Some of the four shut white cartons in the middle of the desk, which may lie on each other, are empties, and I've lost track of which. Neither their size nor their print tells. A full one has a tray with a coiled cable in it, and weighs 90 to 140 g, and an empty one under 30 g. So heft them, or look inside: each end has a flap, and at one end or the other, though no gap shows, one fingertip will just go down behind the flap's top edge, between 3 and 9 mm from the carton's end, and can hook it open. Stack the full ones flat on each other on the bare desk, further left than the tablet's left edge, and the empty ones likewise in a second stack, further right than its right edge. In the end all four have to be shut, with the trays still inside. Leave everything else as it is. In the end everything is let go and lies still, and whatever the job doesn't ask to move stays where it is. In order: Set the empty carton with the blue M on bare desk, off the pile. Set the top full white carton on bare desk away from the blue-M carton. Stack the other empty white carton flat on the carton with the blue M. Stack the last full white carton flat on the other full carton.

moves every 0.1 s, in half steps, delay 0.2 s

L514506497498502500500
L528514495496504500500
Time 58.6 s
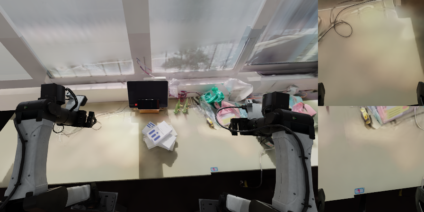C550 R591635328504589546600498495098 L414636340504588547600499492098

L570530493492516500500
L602540489490526502500
L628548490490536502500
L636554491492538502500
L636560495492540502500
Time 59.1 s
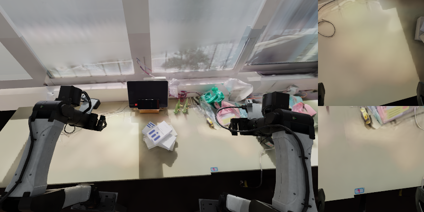C550 R591635328504589546600498495098 L428642339511591540597498476098

L636568499490540504500
L638576505490540504500
L641578509492540504500
L635576510494538504500
L631576510494536506500
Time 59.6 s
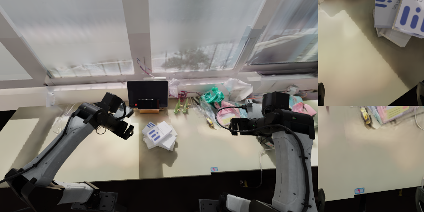C550 R591635328504589546600498495098 L460654339523593530583498444098

L606574507496530504500
L586568508498524502500
L557544511504516498500
L537534512504510498500
L521520511504506498500
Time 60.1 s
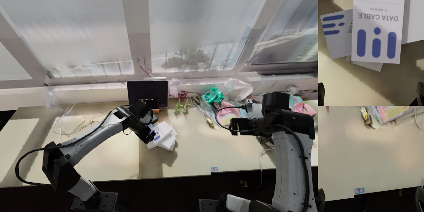C550 R591635328504589546600498495098 L484669342528593523569498427098

L516510509504504498500
L510508504
L508510500
L506512500
L504512500
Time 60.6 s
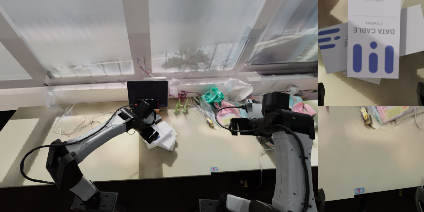C550 R591635328504589546600498495098 L488671344530592526567499426098

L504512500
L504512500
L504510498
L502506498
hold
hold
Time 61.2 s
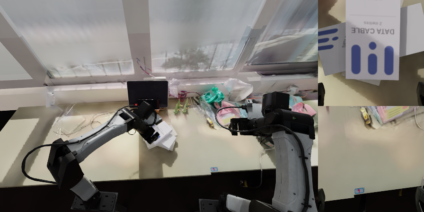C550 R591635328504589546600498495098 L488672344530592525566499425098

hold
L500514496498502502500
L500526490496504504500
L498538490494504506500
L500544492496504504500
L500542496
L500538496
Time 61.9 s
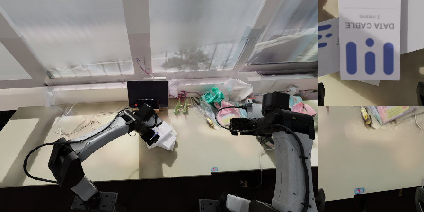C550 R591635328504589546600498495098 L488676343529593523565499424098

L506518504502500498500
L511502512506500494500
L508496510504500496500
L502496502
hold
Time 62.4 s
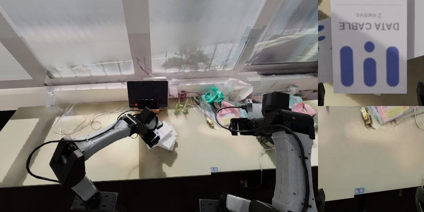C550 R591635328504589546600498495098 L489682344530592525564499423098

hold
L500500498
L500502498
L498508496
L498512496
L498514496498500502500
L498512496
L500514498
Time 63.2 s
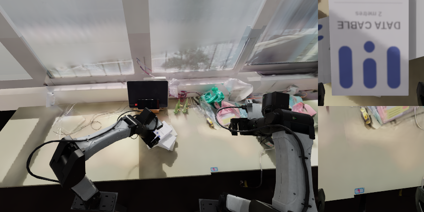C550 R591635328504589546600498495098 L489683344530592524564499423098

L500516498
L502510502500500498500
L504504504
L502500504502500498495
L502498502502500498495
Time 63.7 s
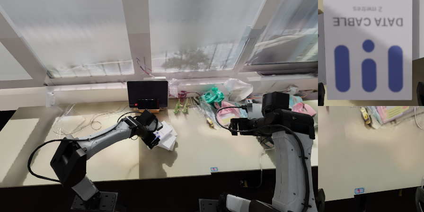C550 R591635328504589546600498495098 L489685344530592524564499423098

L502498500500500498495
L500498500500498500495
L500498500500498498495
L500498500500498498495
L500498500500500500495
